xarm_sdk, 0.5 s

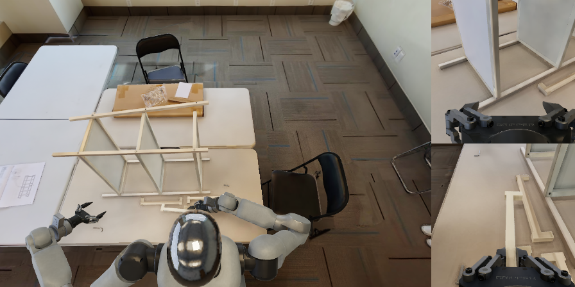R 302 104 52, 7 75 -65, 100 -9 0, 16. L 298 576 150, 69 -42 -59, -51 -86 2, 102. Camera -97 -46 1387, 55 -1 -84, -1 -100 1
right.set_servo_cartesian([302.1, 104.2, 51.8, -179.8, -49.3, 84.5])
right.set_gripper_position(134)
left.set_servo_cartesian([298.1, 575.6, 149.5, 178.4, -53.7, -29.3])
left.set_gripper_position(850)

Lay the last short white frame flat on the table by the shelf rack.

right.set_servo_cartesian([307.9, 235.9, 46.3, -180.2, -49.7, 90.9])
right.set_gripper_position(0)
